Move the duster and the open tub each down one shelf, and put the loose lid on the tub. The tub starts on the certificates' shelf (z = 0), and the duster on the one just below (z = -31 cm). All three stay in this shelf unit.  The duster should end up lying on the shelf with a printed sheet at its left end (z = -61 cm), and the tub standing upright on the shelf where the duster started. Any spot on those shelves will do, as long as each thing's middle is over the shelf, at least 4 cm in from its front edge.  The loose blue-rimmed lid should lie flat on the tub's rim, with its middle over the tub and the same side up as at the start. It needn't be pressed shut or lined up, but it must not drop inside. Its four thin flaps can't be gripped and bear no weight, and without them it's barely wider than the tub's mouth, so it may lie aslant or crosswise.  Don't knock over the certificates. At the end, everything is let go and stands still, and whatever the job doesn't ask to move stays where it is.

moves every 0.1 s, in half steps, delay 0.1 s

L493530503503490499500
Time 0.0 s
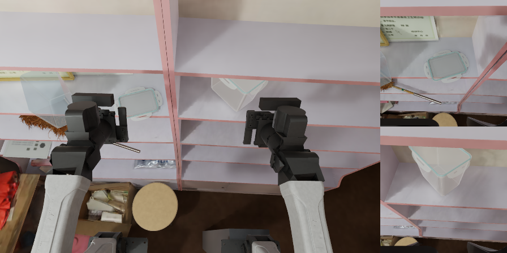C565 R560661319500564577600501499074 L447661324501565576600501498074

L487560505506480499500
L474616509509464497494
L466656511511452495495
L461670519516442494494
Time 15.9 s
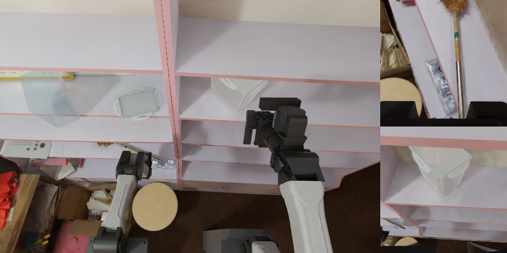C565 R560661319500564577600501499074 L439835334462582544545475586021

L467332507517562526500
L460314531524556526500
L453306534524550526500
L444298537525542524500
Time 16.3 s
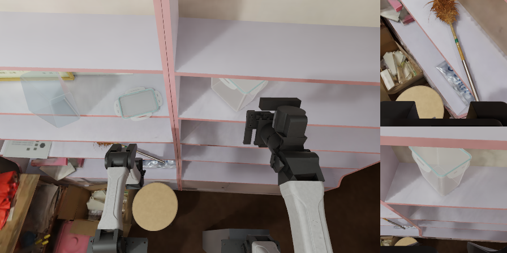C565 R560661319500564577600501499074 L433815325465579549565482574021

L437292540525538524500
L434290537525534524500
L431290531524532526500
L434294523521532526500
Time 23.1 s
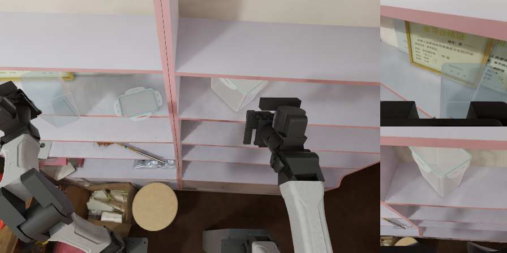C565 R560661319500564577600501499074 L362675354457533584588498547021

hold
hold
L501502498498502499479
L501502498498502499479
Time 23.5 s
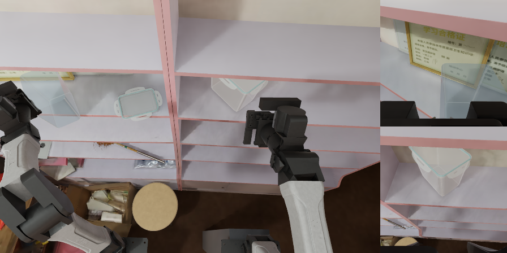C565 R560661319500564577600501499074 L362675354457532584588498547008

L501502498498502499492
hold
hold
hold
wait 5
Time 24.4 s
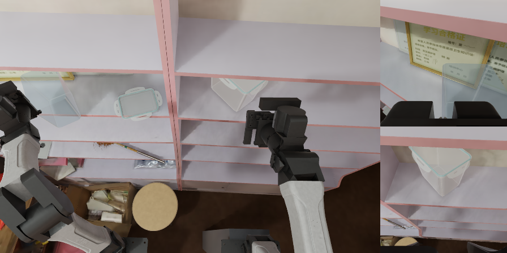C565 R560661319500564577600501499074 L362675354457533584588498547002

hold
L501504498
L501504498
L503504499
L503504499
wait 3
L501492498504500498499
L502482497506500494499
L505470496510500492499
L505460496514500493499
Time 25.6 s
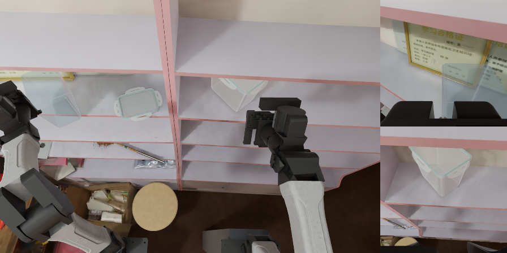C565 R560661319500564577600501499074 L363675354458533585589496545002

L504440493517498497499
L506422492519498501499
L506424492517498504499
L502426494517498507499
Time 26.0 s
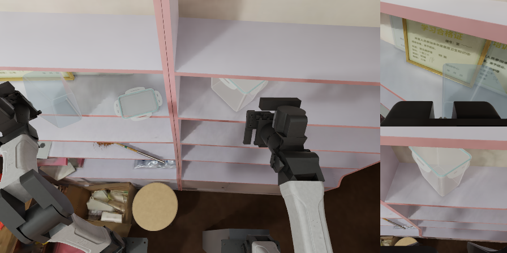C565 R560661319500564577600501499074 L364674353460534585589492545002

L497430498517496507499
L494432498519496508499
L493432500519496508499
L493432500519496508499
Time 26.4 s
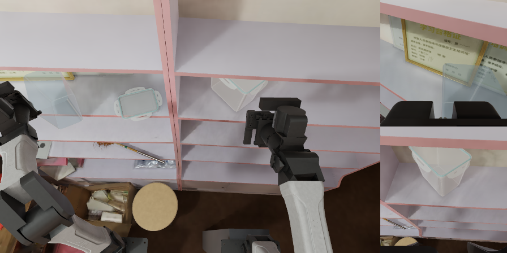C565 R560661319500564577600501499074 L365674353461534585589492544002

L493436500516496508499
L494448501514496507499
L492466504511498505499
L494484506507498504499
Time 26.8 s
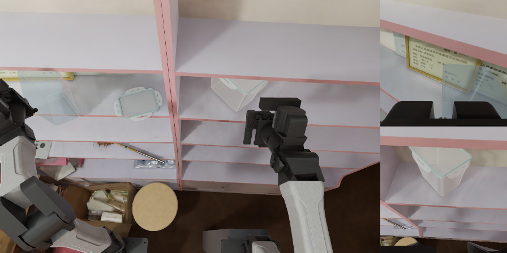C565 R560661319500564577600501499074 L365665352459527587589491545002

L493498503
L496504502
L497506501
L497508501
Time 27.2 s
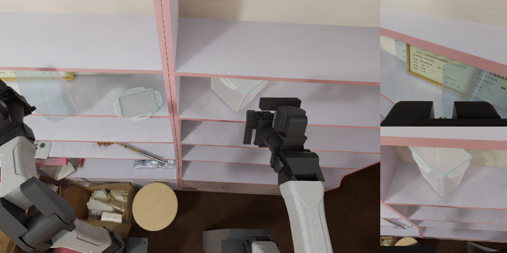C565 R560661319500564577600501499074 L364664353458525587589491545002

L497508501
L497508501
L497508501
L500508500
L500508500
L500508500
L512506475495500497499
L527504449492502494499
L541502421490502493499
L549492405488502492499
L556486395492498494499
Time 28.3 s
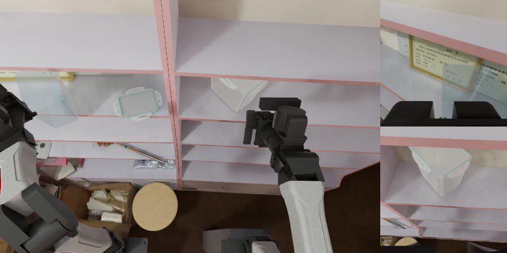C565 R560661319500564577600501499074 L367665344457529585588491547002

L563490393493492496499
L568506382493484496499
L566518373494474494499
L556536377494468494499
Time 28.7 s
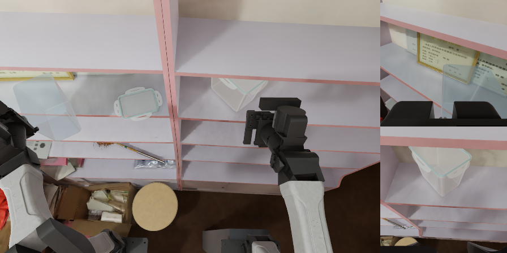C565 R560661319500564577600501499074 L375661329453528584586492551002

L550550386496466492499
L540588419492472490499
L532622445489476488499
L529654474487484487499
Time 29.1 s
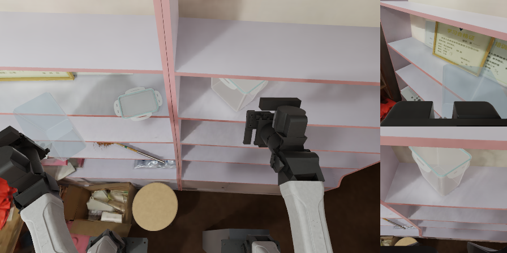C565 R560661319500564577600501499074 L383670311440531574576492564002

L526662491489488488499
L520656499494488491499
L514646504497488493499
L514638507502488497499
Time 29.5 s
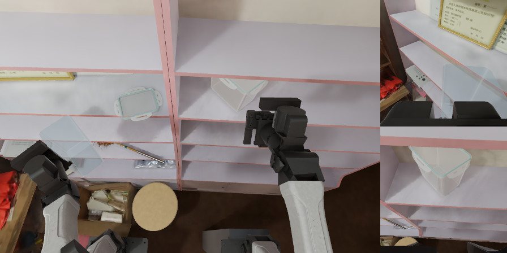C565 R560661319500564577600501499074 L388696309440543568573493568002

L512630511504488498499
L511624512507490500499
L510620514509490501499
L508606524512490503499
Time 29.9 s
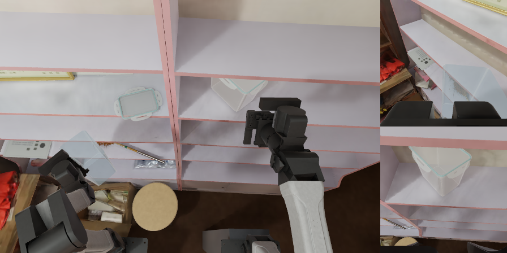C565 R560661319500564577600501499074 L392725307441553561569494572002

L504592537514490504499
L498558568519492511499
L486530599524492514499
L478500630529494517499
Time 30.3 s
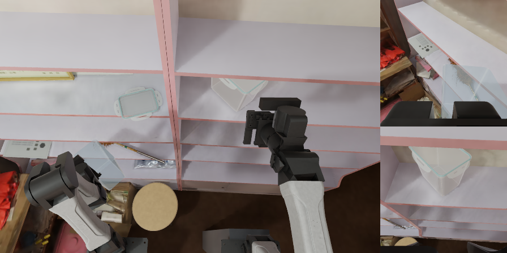C565 R560661319500564577600501499074 L394747312440555558567496574002

L481490636528494516499
L485498627522494515499
L491512617514494512499
L494526606508494510499
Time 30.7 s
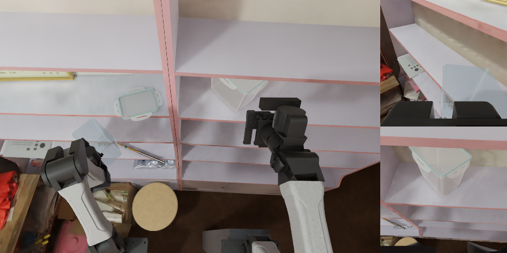C565 R560661319500564577600501499074 L391744337435537566568490573002

L496532603503494509499
L493538579498494506499
L490542558493496503499
L485546533488496499499
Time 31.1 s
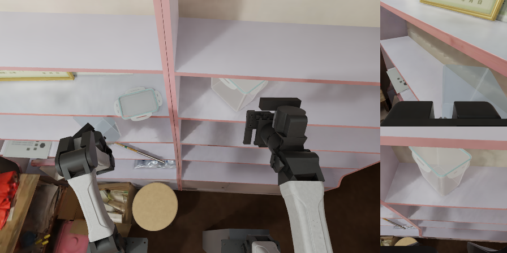C565 R560661319500564577600501499074 L389744356432528568568488573002

L483548522485498497499
L482548519485498497499
L482548519485500497499
L486544507487500498499
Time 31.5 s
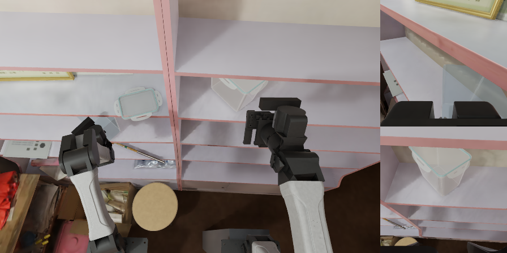C565 R560661319500564577600501499074 L386746362432528567567488573002

L493540493485500497499
L500536486486500496499
L504534486488500497499
L503530488489502498499
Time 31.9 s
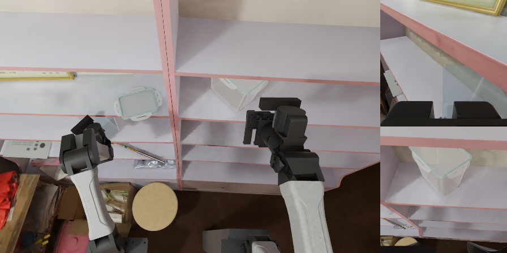C565 R560661319500564577600501499074 L385748363431529566567490574002

L502528489489502498499
L504524491491502499499
L502516494494500498499
L501506498
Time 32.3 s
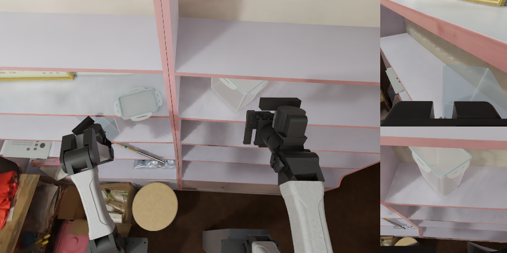C565 R560661319500564577600501499074 L385751362431532565567492574002

hold
L501504498
L501504498
L501504498
L501504498
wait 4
L501502498500500500521
L501502498500500500521
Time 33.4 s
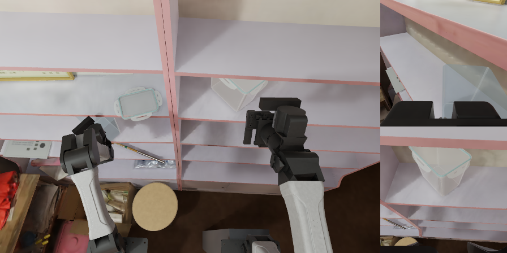C565 R560661319500564577600501499074 L385751362431532565567492574003

L501502498500500500518
hold
hold
hold
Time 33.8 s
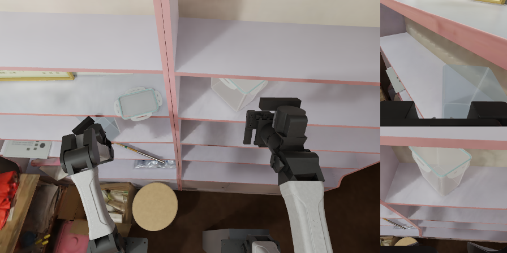C565 R560661319500564577600501499074 L385752362432532565567492574022

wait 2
L503480502503500502500
L508460503508500503500
L509440504511500505500
L508420506514500507500
L504416515517500507500
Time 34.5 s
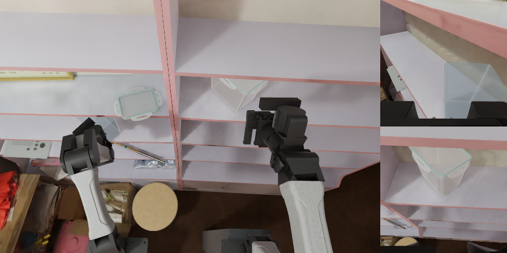C565 R560661319500564577600501499074 L386752360432533565567493574022

L502420523517500507500
L500436522514500507500
L503454514509500504500
L503460509507500504500
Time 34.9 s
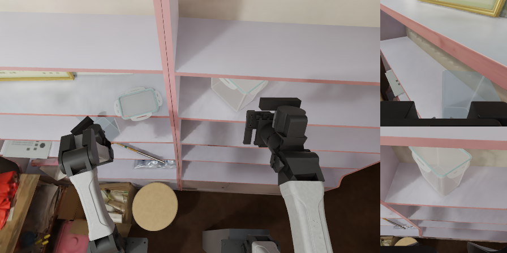C565 R560661319500564577600501499074 L385747361431529567567490574022

L503460509507500504500
L503462509507500504500
L501470510505498503500
L498484503
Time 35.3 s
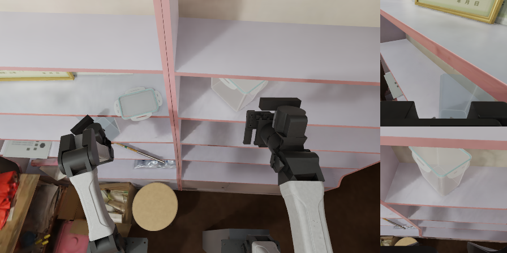C565 R560661319500564577600501499074 L386742363431526568567489573022

hold
L498506496
L499508497
L499508497
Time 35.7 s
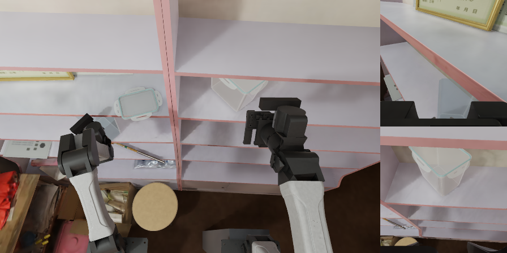C565 R560661319500564577600501499074 L386741363430525567567489574022

L499508497
L499508497
L499506497
L499506497
L501506498
L501506498
L507492490
L513478480
L525454466
L533426462
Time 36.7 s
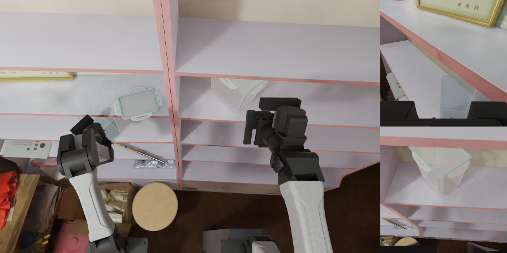C565 R560661319500564577600501499074 L387741359430528566566491574022

L538408465507502500500
L538404465509500501500
L548410467504510501505
L562418469498518499505
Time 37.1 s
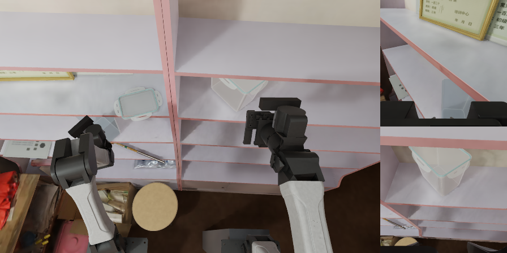C565 R560661319500564577600501499074 L393726353431526568568490573023

L585420480492538497513
L607418492488558497510
L622424505485570497516
L631434509479578498508
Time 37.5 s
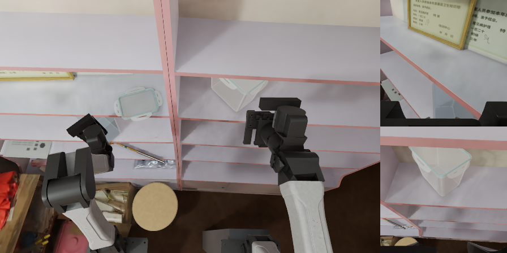C565 R560661319500564577600501499074 L406709350445526579581491558040

L638462528477580499510
L642486540473582501500
L641510573474582502500
L641518595479582505500
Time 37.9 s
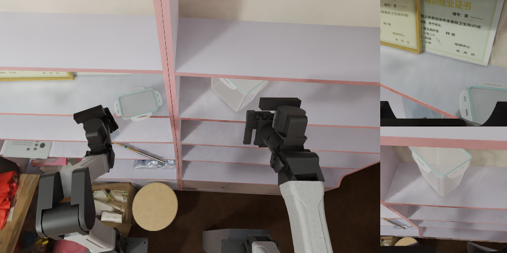C565 R560661319500564577600501499074 L425701357477533592597495526049

L638524614484580506500
L636542613481580507500
L614558591482568505500
L591564569484554502500
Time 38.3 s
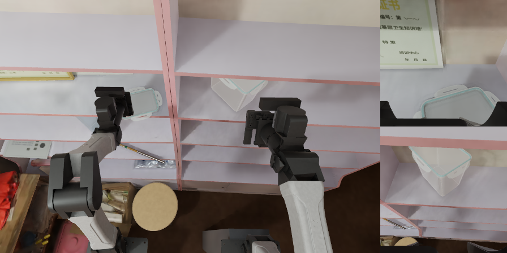C565 R560661319500564577600501499074 L444701377510536593599500489049

L559570535487536501500
L536574515488522499500
L521564502493514500500
L516552498497510498500
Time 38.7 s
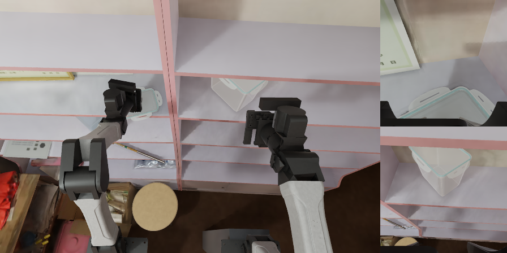C565 R560661319500564577600501499074 L449710381521541589597500477049

L513532502499508497500
L512520503501506498500
L511520502
L511520502
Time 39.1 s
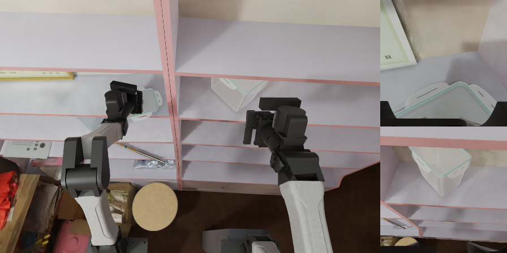C565 R560661319500564577600501499074 L450711381522542588597500476049

L511520502
L511522502
L509518501
L508518498
L506518494
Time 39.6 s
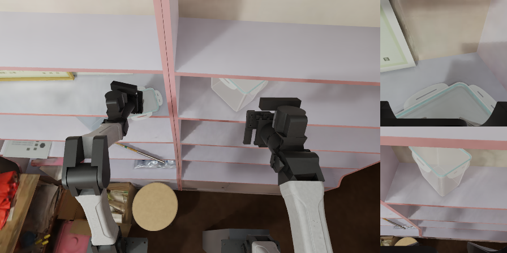C565 R560661319500564577600501499074 L451711382523539589597500475049

L504518493
L504518493494502498500
L503518492494500498500
L503516492494500498500
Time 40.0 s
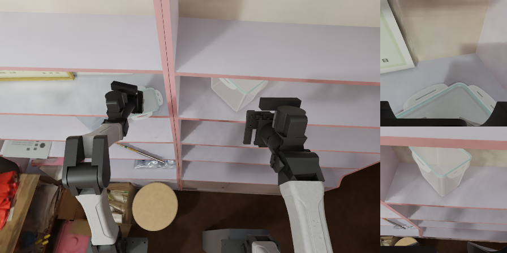C565 R560661319500564577600501499074 L451711383524538589597500474049

L501516491493500500500
L501516491493500500500
L503516492493500500500
L503516492493500500500
L503516492493500500500
L503516492
L501514491
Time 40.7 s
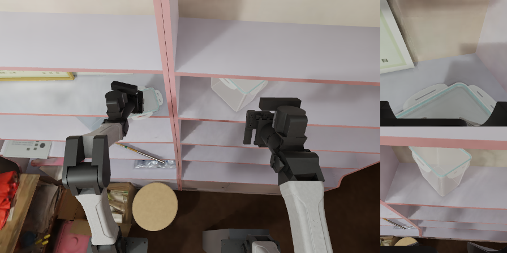C565 R560661319500564577600501499074 L451711383524539589597500474049

L501514491
L501514491
L500514493
L500514493
L500514493
L500514493
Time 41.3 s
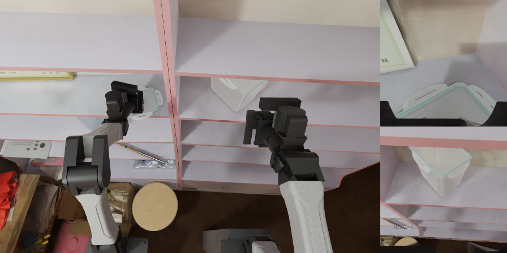C565 R560661319500564577600501499074 L451711383524539589597500474049

L500514493
L499514490496486499500
L499514487496474499500
L498514482496462499500
L493514478496456499500
L488514475496452499500
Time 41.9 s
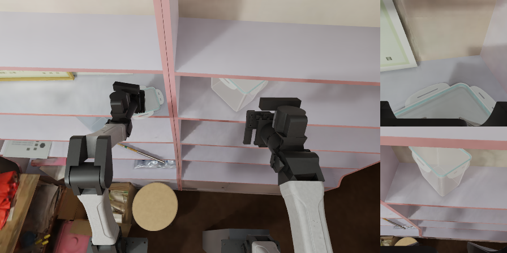C565 R560661319500564577600501499074 L452711383512538592599500487049

L486514474494450498500
L484514470494450498500
L482514469493450500500
L481514471493462500500
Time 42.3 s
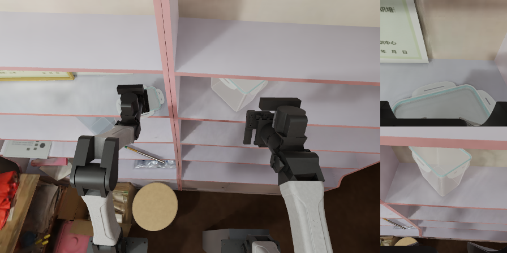C565 R560661319500564577600501499074 L452711382495537593600499506049

L481514475493476500500
L481514478491486499500
L483514479493492500500
L485514480491494499500
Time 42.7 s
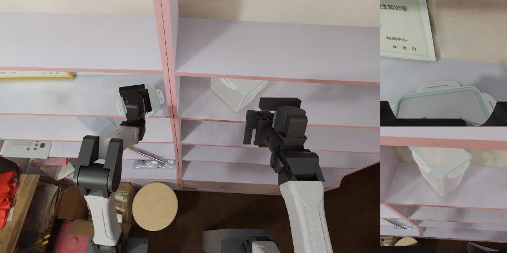C565 R560661319500564577600501499074 L452711381486537592599499516049

L485514480491494499500
L485514480493494500500
L485512483493494500500
L487512484493494500500
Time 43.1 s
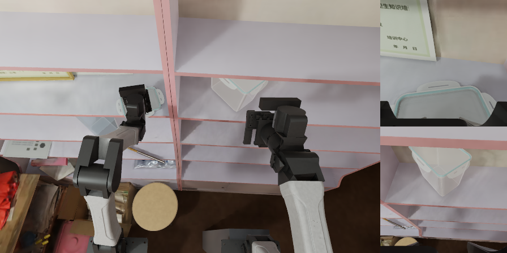C565 R560661319500564577600501499074 L452711380485537592599499516049

L487510487493496500500
L486510488494496501500
L486512488494496501500
L489510491494496501500
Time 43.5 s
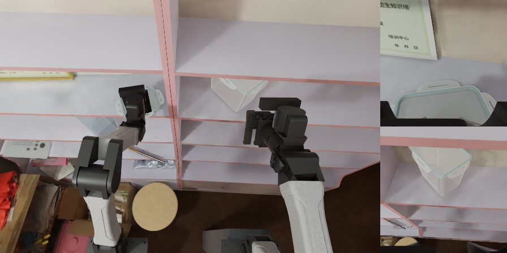C565 R560661319500564577600501499074 L451711380485538591599499517049

L491510492
L491510492
L491510492
L491510492
L491510492
L488510492
L488512492
L488510492
L491510492
L491512484496494495500
L490512479497492493500
L490514479498492492500
L493514478497492493500
L496514478496492495500
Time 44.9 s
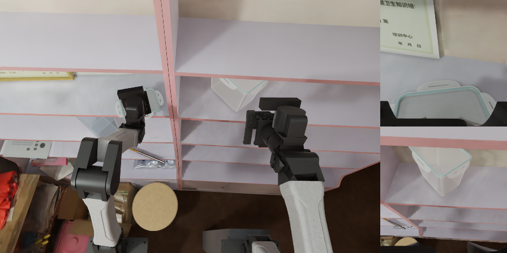C565 R560661319500564577600501499074 L451711378483537591598497519049

L495514475495492497500
L496514473494492498500
L496514481494494498500
L497514486494496498500
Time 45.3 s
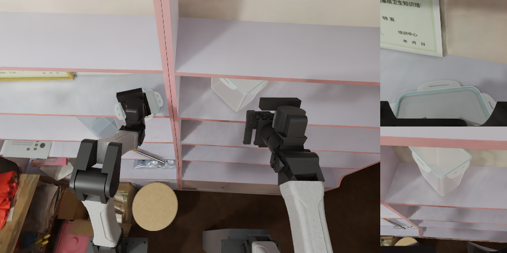C565 R560661319500564577600501499074 L450711375481538591597496522049

L497514491
L498514492
L498514492
L498514492
L498514492
L498514492
L498514492
L498514492
L498514492
L498514492
L498514492
L498488499501498498500
L499460509507498497500
L499436519512498496500
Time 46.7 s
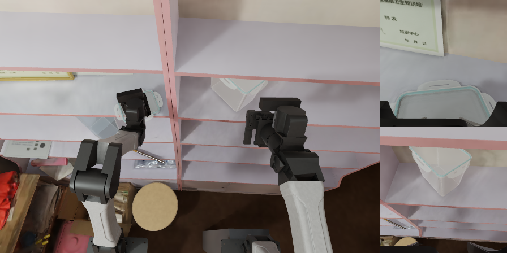C565 R560661319500564577600501499074 L450711374480539590597496523049

L500412529519500496500
L501412534521500497500
L502414537524500497500
L502414540527500496500
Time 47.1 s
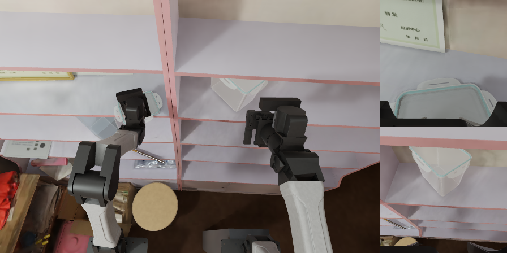C565 R560661319500564577600501499074 L450711373480543588597498524049

L502412540529500496500
L502414540529500496500
L502412540529500496500
L502414540529500496500
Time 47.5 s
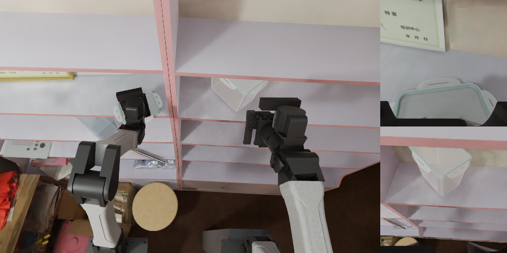C565 R560661319500564577600501499074 L450711373480543588597498524049

L502416540529500496500
L505418539529500496500
L505426535528502497500
L504442529523502498500
